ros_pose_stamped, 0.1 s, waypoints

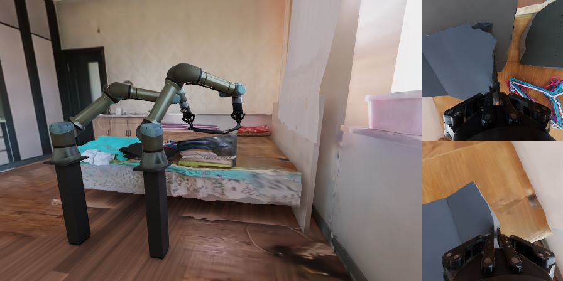R 604 -753 308, 13 -10 -99, -35 -93 5, 10. L 654 -325 284, 18 -28 -94, -2 96 -28, 11. Camera -887 -803 438, 97 18 -18, 19 -98 0
right_pose: {position: {x: 0.6042, y: -0.7532, z: 0.3079}, orientation: {x: 0.981, y: -0.177, z: 0.075, w: 0.037}}
right_gripper: {position: 0.0098}
left_pose: {position: {x: 0.6543, y: -0.3253, z: 0.2836}, orientation: {x: -0.021, y: 0.986, z: -0.142, w: 0.090}}
left_gripper: {position: 0.0107}

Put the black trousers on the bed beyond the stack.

right_pose: {position: {x: 0.6380, y: -0.7580, z: 0.3047}, orientation: {x: 0.981, y: -0.175, z: 0.075, w: 0.036}}
right_gripper: {position: 0.0000}
left_pose: {position: {x: 0.6800, y: -0.3285, z: 0.2855}, orientation: {x: -0.034, y: 0.981, z: -0.167, w: 0.094}}
left_gripper: {position: 0.0001}
